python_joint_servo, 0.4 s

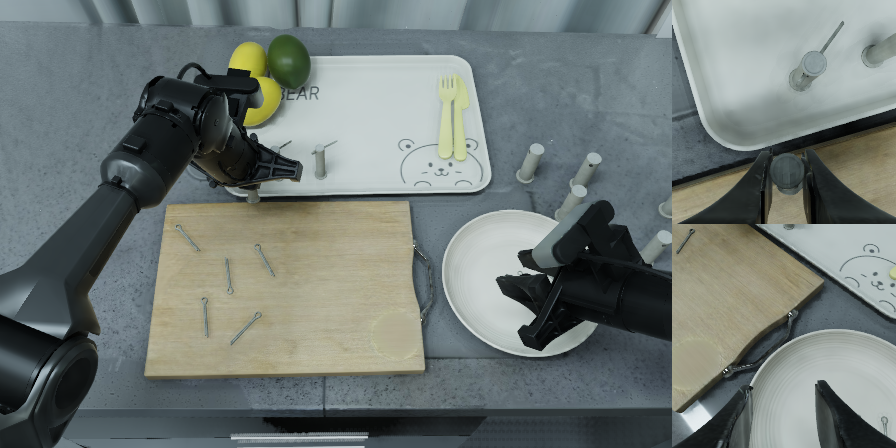R joints 2 68 -50 47 50 -71, 288 -167 136, 50 55 -67, 75 -66 1, 31. L joints -19 111 -100 -2 61 -7, 446 136 74, 33 -13 -94, -22 -97 6, 13. Camera 5 11 705, 51 2 -86, 3 -100 -1
right.servo_j([0.034, 1.179, -0.865, 0.819, 0.869, -1.233])
right.gripper.move(0.031)
left.servo_j([-0.327, 1.936, -1.745, -0.044, 1.073, -0.120])
left.gripper.move(0.013)

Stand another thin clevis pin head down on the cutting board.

right.gripper.move(0.032)
left.servo_j([-0.544, 1.924, -1.756, 0.212, 1.098, -0.538])
left.gripper.move(0.000)
